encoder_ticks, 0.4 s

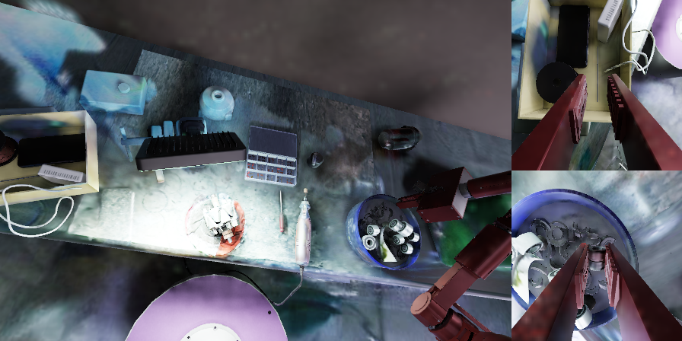R joints 127 -67 -30 -104 31 128 -75, 328 -647 134, 8 21 -98, 51 -85 -14, 13. L joints 5 77 -86 -87 -50 123 65, 616 390 246, 0 -47 -88, -100 0 0, 17. Base. Head -20 72. Camera 327 -21 744, 28 -30 -91, -26 -94 22
3492,1285,1701,860,2396,3501,1200,13,2107,2924,1073,1063,1482,3445,2785,17,0,0,2048,1820,2862

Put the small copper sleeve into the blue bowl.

3463,1282,1659,865,2427,3455,1243,0,2107,2924,1073,1063,1482,3445,2785,16,0,0,2048,1821,2861
